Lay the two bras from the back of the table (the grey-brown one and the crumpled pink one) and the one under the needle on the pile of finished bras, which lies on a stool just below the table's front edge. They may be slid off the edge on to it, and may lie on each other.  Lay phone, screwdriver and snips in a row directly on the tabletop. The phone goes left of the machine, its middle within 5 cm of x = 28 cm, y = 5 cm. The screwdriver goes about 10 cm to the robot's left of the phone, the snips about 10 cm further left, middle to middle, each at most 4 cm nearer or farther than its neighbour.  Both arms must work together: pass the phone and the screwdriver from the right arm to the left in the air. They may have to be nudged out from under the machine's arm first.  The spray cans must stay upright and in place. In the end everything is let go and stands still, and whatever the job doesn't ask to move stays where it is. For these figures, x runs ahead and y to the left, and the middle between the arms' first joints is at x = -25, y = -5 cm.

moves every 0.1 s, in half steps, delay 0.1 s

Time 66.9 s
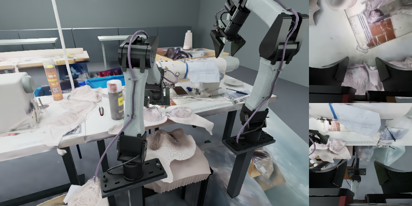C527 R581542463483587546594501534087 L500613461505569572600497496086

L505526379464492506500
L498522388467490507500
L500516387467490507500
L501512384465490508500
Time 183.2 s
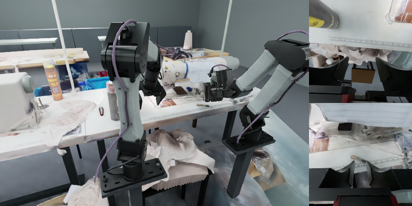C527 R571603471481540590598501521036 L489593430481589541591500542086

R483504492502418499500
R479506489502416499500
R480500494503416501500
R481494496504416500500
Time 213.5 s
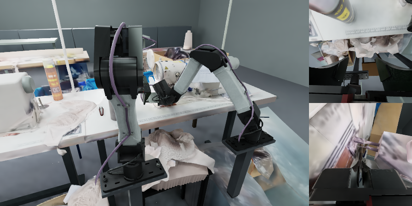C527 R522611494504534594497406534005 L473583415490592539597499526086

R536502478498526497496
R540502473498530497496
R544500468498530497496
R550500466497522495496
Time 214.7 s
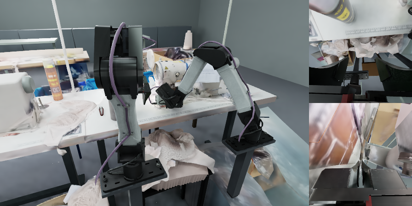C527 R538612485524534591501406535005 L473583415490592539597499526086

R512472471503492512496
R517468471503486520496
R517464475504482528496
R519460488506478539496
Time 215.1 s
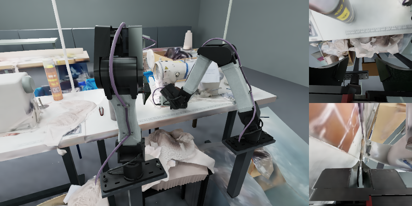C527 R543612481524535591500407536005 L473583415490592539597499526086

R512458500507476545496
R506462510506478543496
R497464511506478539496
R488464510505476535496
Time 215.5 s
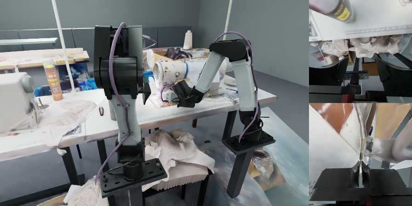C527 R551610479513539591512408538005 L473583415490592539597499526086

R488466507507478531496
R488466507508480528496
R487466506507480526496
R483466506507482522496
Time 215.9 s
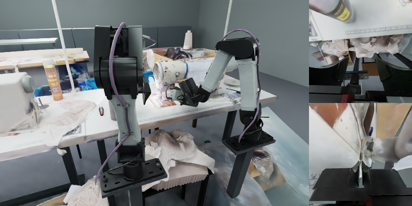C527 R554609479505541591519410539005 L473583415490592539597499526086

R481464507509482522496
R484466508509482522496
R487468506508484521496
R483466506509486518496
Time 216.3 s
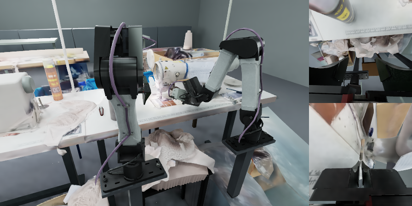C527 R556609479500542591522411541005 L473583415490592539597499526086

R475464506511486517496
R474468504510488515496
R479468504510488512496
R479468504510490512496
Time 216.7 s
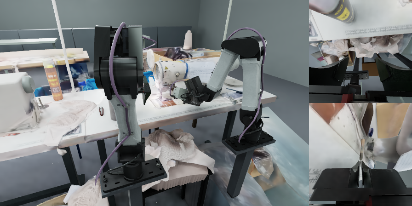C527 R556608479498542591524412541005 L473583415490592539597499526086

R482470504509492511496
R486480504507494507496
R491492501502496503496
R496500500
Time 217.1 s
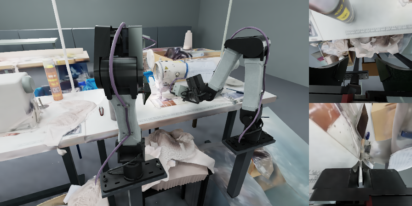C527 R554604480492538592527412538005 L473583415490592539597499526086

hold
hold
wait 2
R503500505501500494496
R505502511504500491496
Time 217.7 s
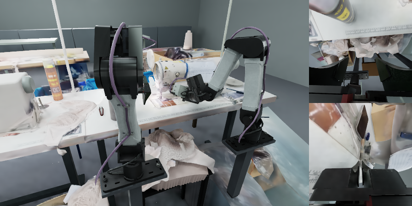C527 R553604480491538592527412539005 L473583415490592539597499526086

R505504527506498480496
R510506543510496470496
R516512559512496459496
R510504569516494457496
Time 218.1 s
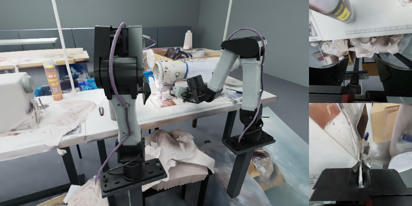C527 R554605482492537593520409537005 L473583415490592539597499526086

R506496577518492461496
R504494582517492463496
R505494584515494474496
R504498582512496481496
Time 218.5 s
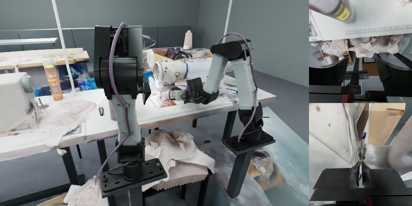C527 R558607493499532595498405532005 L473583415490592539597499526086

R501502577508498490496
R500506571506498494496
R500510552
R502514544
